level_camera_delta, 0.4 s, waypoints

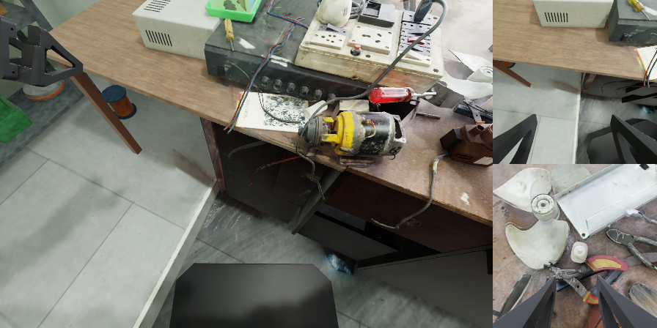R 549 301 362, 44 84 30, 55 1 -83, 43. L -292 209 297, 21 74 64, 95 0 -31, 79. Base. Camera 410, 0 87 49, 100 0 0

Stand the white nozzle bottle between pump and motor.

R506505503499503500502 L500500500500500500501 B500500500
